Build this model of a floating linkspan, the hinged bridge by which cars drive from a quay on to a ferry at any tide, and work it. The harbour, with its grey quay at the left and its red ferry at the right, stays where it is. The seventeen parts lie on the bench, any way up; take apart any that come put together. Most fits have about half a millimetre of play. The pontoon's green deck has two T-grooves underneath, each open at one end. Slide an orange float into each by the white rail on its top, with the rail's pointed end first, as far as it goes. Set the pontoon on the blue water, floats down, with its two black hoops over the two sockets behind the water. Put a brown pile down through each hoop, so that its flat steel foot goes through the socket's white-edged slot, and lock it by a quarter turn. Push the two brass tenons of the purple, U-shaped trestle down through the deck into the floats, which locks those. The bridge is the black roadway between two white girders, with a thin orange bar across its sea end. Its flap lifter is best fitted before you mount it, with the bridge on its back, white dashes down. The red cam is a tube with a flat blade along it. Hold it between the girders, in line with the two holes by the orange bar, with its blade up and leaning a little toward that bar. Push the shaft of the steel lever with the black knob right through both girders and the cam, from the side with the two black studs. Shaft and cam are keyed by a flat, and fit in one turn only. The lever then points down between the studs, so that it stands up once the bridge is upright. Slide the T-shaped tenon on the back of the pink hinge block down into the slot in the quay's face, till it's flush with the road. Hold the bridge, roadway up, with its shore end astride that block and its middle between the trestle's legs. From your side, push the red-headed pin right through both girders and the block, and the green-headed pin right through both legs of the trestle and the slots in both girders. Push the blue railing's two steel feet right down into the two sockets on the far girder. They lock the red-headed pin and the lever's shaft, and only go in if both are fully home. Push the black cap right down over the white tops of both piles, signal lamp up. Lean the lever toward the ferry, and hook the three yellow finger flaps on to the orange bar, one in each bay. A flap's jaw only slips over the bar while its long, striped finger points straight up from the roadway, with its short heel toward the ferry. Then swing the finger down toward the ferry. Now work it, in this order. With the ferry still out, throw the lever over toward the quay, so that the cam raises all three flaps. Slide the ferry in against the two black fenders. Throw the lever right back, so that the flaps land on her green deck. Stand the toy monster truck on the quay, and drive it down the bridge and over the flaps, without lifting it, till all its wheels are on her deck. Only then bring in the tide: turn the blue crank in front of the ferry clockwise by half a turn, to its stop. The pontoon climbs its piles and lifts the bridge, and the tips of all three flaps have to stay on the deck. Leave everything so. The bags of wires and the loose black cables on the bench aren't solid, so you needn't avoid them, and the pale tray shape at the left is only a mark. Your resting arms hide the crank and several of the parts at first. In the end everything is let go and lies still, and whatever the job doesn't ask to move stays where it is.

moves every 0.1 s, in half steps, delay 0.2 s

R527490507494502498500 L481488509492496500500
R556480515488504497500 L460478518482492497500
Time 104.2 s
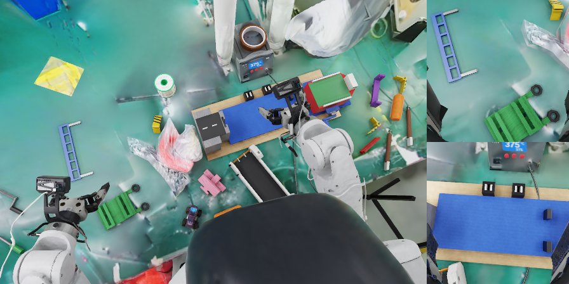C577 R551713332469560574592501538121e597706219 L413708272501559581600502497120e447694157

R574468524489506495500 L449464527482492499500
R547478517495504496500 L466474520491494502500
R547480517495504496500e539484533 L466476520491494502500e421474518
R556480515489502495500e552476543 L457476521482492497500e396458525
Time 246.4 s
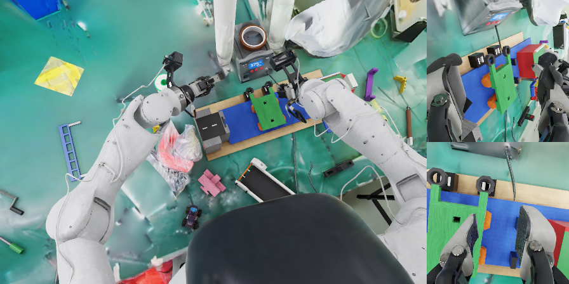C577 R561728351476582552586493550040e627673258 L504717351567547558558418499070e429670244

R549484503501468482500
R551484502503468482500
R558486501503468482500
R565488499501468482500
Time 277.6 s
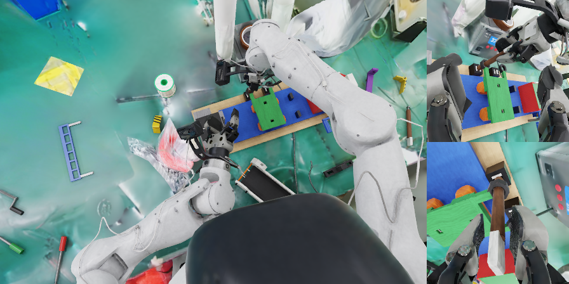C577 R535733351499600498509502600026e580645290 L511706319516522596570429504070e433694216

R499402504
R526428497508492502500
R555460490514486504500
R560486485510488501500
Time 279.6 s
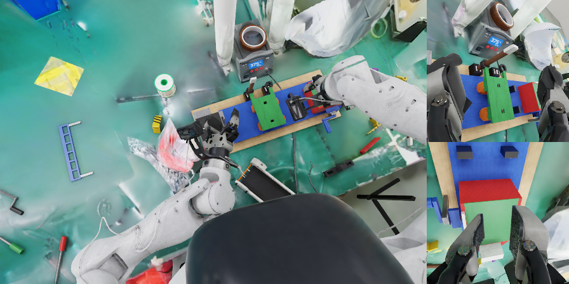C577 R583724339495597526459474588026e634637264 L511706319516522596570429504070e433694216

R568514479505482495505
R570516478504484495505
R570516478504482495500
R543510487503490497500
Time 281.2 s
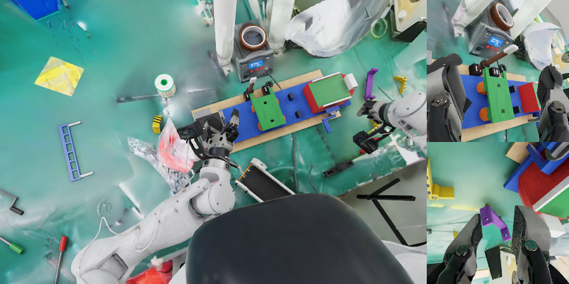C577 R630735325496595532419478554031e648642234 L511706319516522596570429504070e433694216

R547510488500494494500
R558512485500488494500
R579516478498488493500
R549510487499494496500
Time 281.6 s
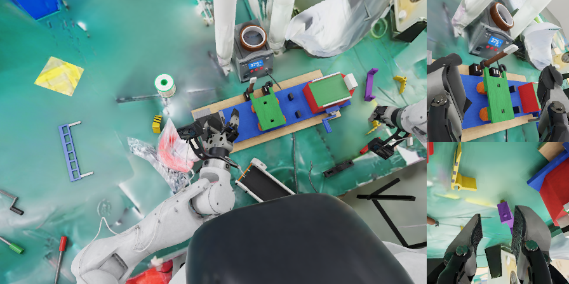C577 R639737323497595532414481548031e649642231 L511706319516522596570429504070e433694216

R547508488500492494500
R558512485498484491500
R579516478497484489500
R577516476495482488500
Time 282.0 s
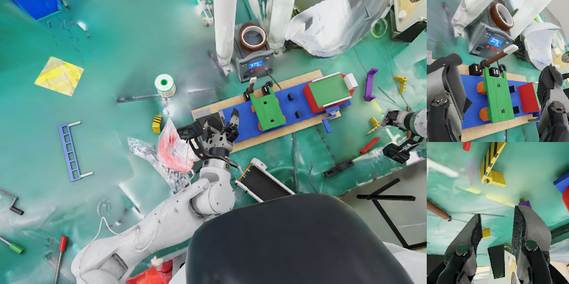C577 R651740319498595531409486538031e649642230 L511706319516522596570429504070e433694216

R575516475493480488500
R568516477492482490500e497490518
R545510487496490493500e498490516
R538510490496492493500
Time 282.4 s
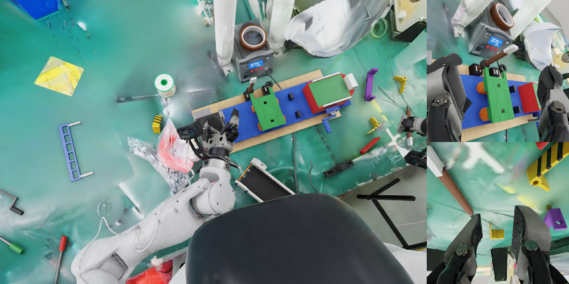C577 R666743315501596528403494525031e649642230 L511706319516522596570429504070e433694216

R534510491497490495500
R536506491497494495500
R530506490497496495500
R523506492497496497500
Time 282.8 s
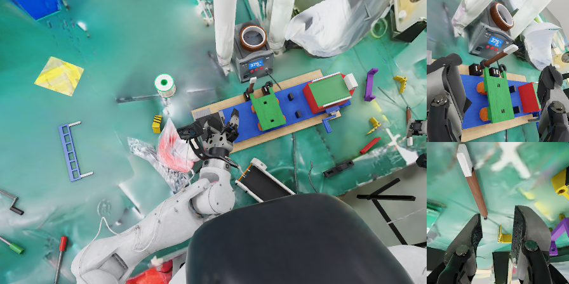C577 R672744313503596526402497520031e648641233 L511706319516522596570429504070e433694216

R521506493499496498500
R518504497499496498500
R516504494
R516504496499496498500
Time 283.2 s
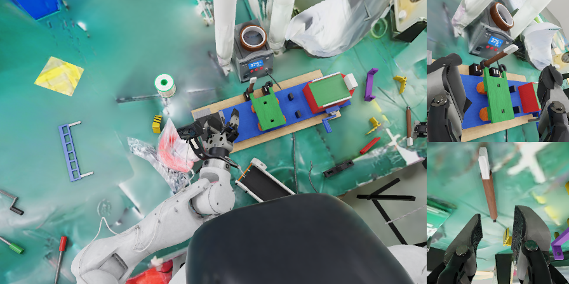C577 R676745312504597525402499517031e648641234 L511706319516522596570429504070e433694216

R516504494
R511502497
R505502497
hold
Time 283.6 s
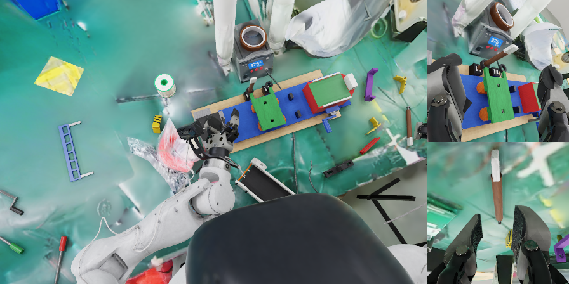C577 R679746311504597525401500516031e648642235 L511706319516522596570429504070e433694216

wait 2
R499526510499496498500
R497552518499494498500
R498562516
R507556506
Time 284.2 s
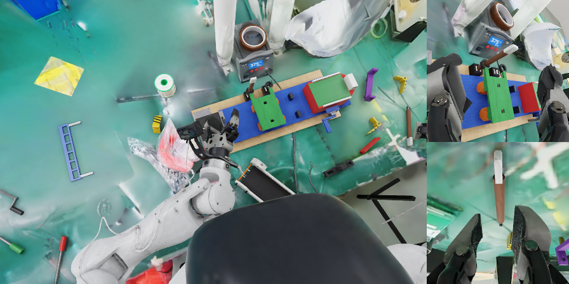C577 R678750314504597525401500514031e646643239 L511706319516522596570429504070e433694216

R508534500
R506522500
R503520503
R502516501
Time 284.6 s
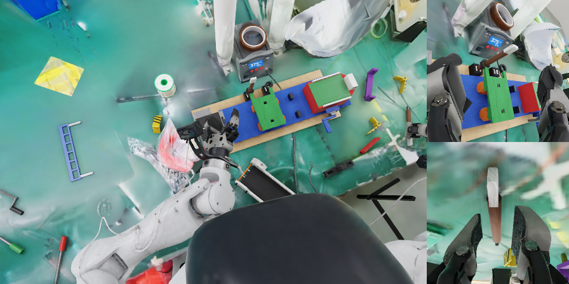C577 R679758315504597524401501513031e643646248 L511706319516522596570429504070e433694216

R502506499
R502500499500500500470
R500500500500500500470
R500500500500500500482
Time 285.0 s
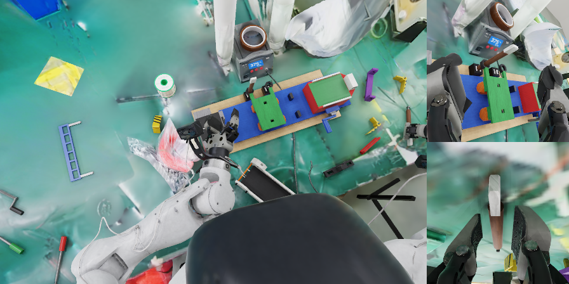C577 R679760315504597524401501513019e642647250 L511706319516522596570429504070e433694216

R502500501500500500489
R502500501500500500489
R500500500500500500489
R500484500
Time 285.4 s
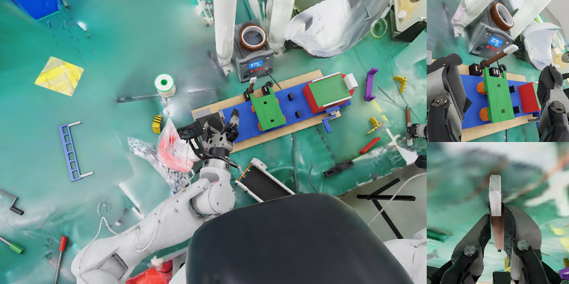C577 R679760315504597524401501513013e642647249 L511706319516522596570429504070e433694216

R500470500
R499460502
R496460505
R496474507
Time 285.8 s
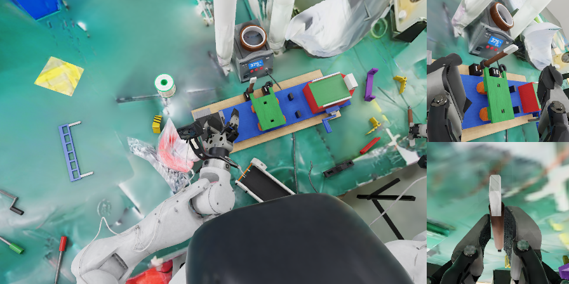C577 R679756314505597523401502513013e644646247 L511706319516522596570429504070e433694216

R498488506
hold
hold
hold
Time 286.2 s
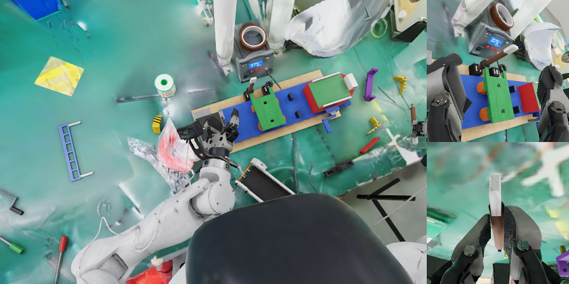C577 R679753315504597524401501513013e645643243 L511706319516522596570429504070e433694216

hold
R468464512499510512490
R436430522498522522490
R428424534503528528490
R436434530502528530490
R444444522500526529490
R446446523500528529490
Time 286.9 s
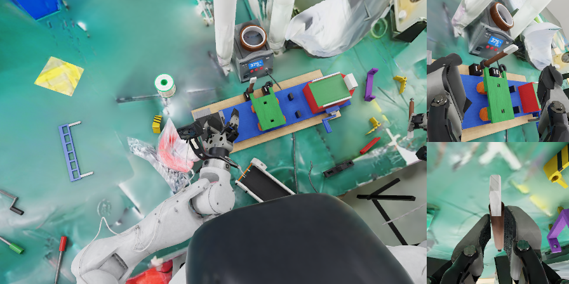C577 R666740318491597522406485531013e647642239 L511706319516522596570429504070e433694216

R444446522498528529490
R444448522498526529490
R434442528500526529490
R424438529499528527490
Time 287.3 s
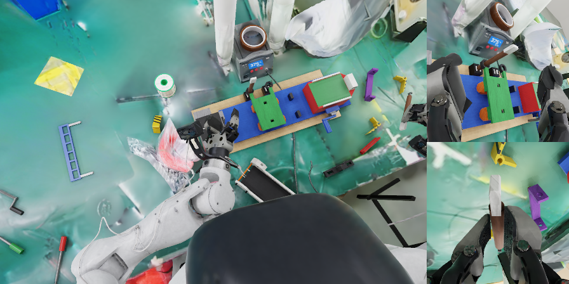C577 R655730322476594524420467549013e647641237 L511706319516522596570429504070e433694216

R419438530499526527490
R418442527500526529490
R431454525500526529490
R442462522498526529490
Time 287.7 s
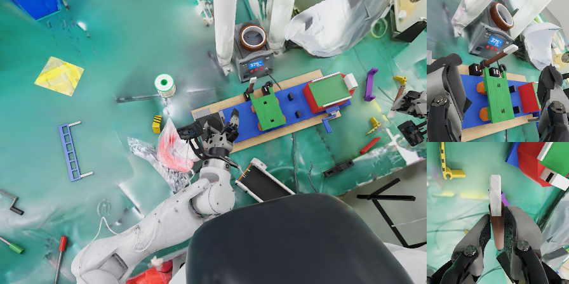C577 R641719327465589528437455563013e648641235 L511706319516522596570429504070e433694216

R449470519497528526490
R448472517497528526490
R444474516498526529490
R443476518498526529490
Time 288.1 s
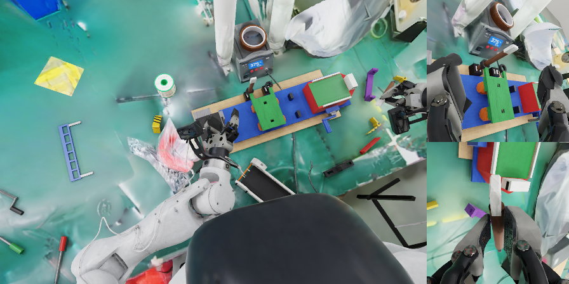C577 R627710332452580536465445576013e648641233 L511706319516522596570429504070e433694216

R439478519497524526490
R435478517496522524490
R449484513498516516490
R449488513498518516490e500490500
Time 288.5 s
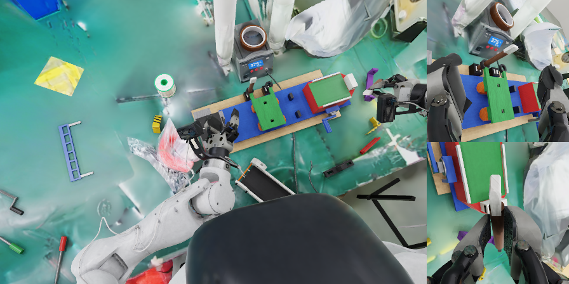C577 R617706336445571544488442580013e649641231 L511706319516522596570429504070e433694216

R439488519498524522490e500490500
R454496508496514515490
R459500505495514517490
R455496515498524524490
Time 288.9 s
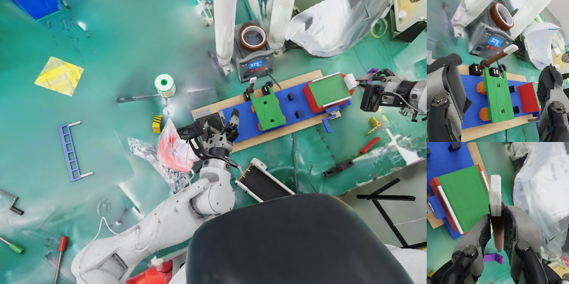C577 R605702340443564551509443582013e649641231 L511706319516522596570429504070e433694216

R445500512496526528490
R445502510495526528490
R442504513495526526490
R436506514495524528490
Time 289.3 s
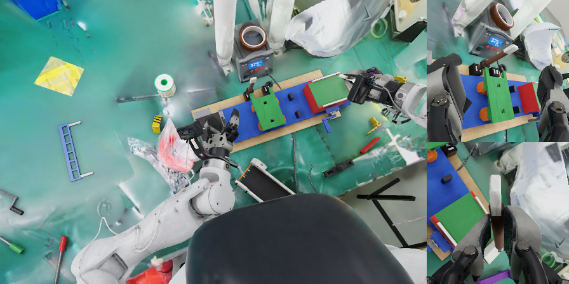C577 R596700344442553562536448578013e649641232 L511706319516522596570429504070e433694216

R428512513495522526490
R427516515496522524490
R444514507495514517490
R446516508495516517490
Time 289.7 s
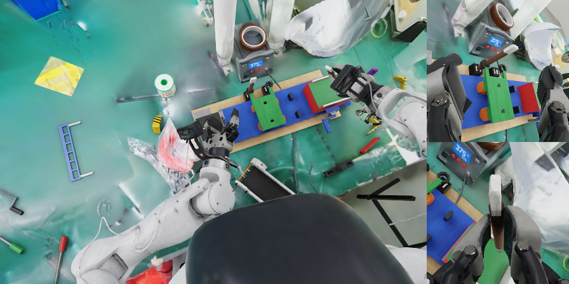C577 R583700349446543572559458569013e648641236 L511706319516522596570429504070e433694216

R439518519496524524490
R447518504496512515490
R456518502496512515490
R459518514496524524490
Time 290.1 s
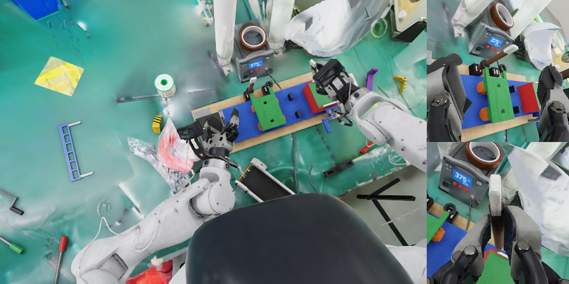C577 R574701352449538577571467562013e645642243 L511706319516522596570429504070e433694216

R439524510495524528490
R440530508495524528490
R435534511495524528490
R437534512496522524490e456548554
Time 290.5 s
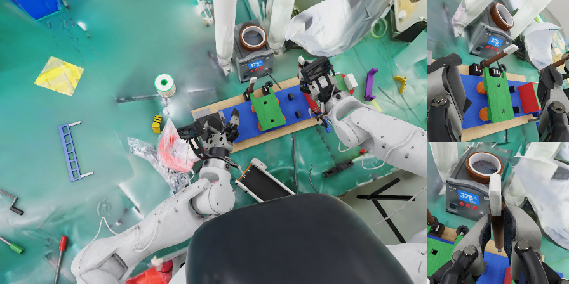C577 R565704356459530586587484547013e640645253 L511706319516522596570429504070e433694216

R454524508498514516490e470540533
R472530505497510512490
R479532507498508508490
R478530506498506506490
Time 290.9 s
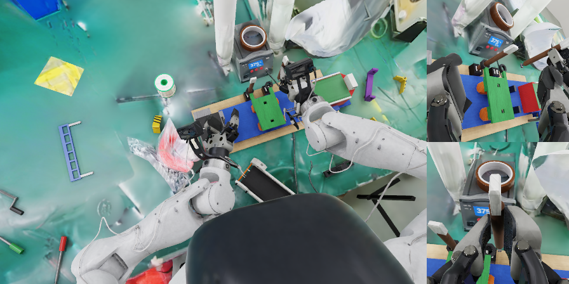C577 R556709358466527590593497536013e634651262 L511706319516522596570429504070e433694216

R482526505498506506490
R491516504
R498516501
R502516501
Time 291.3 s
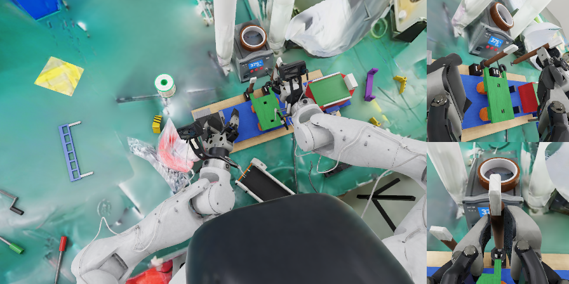C577 R552713359468526591594501533013e630655265 L511706319516522596570429504070e433694216

R500520500
R498520499
R501520498
R501518498
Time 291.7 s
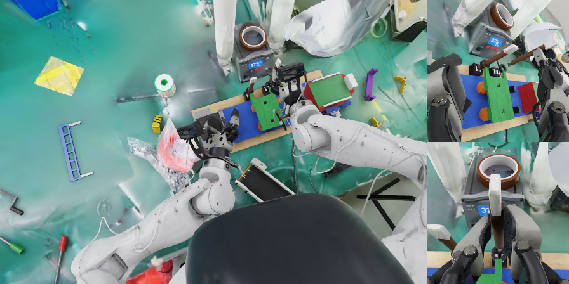C577 R552716359468526591595501533013e629656266 L511706319516522596570429504070e433694216

R500512500
R500508500
R501506498
R501506498
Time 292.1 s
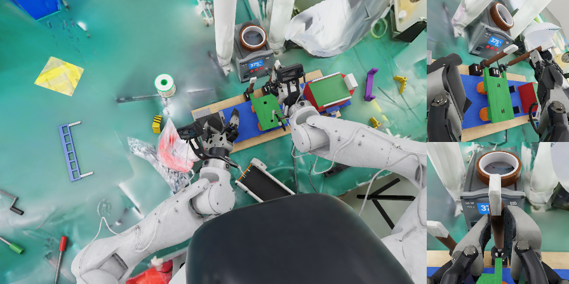C577 R552717359468526591595501533013e628657266 L511706319516522596570429504070e433694216

R501506498
R501506498
R500504500
hold
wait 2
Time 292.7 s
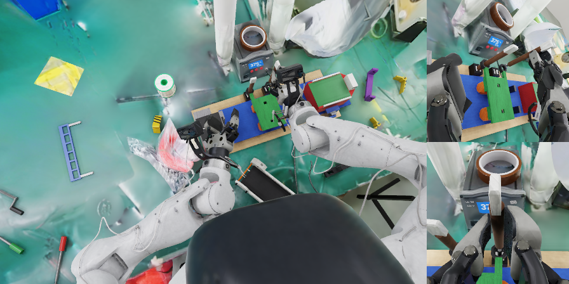C577 R552718359468526591595501533013e628657266 L511706319516522596570429504070e433694216

R501504496500498500490
R502506494499494502490
R503504497
R506502502
R502506501
R502514501
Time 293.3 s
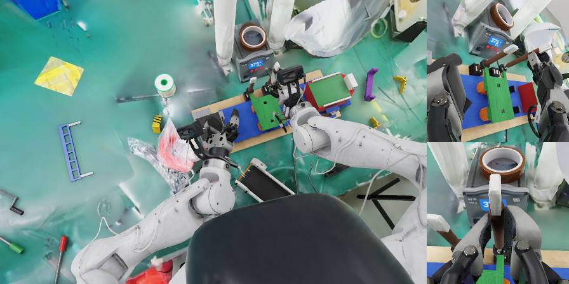C577 R552719358466526590594502535013e628658266 L511706319516522596570429504070e433694216

R500522500
R500526500
R500528500
R500526500
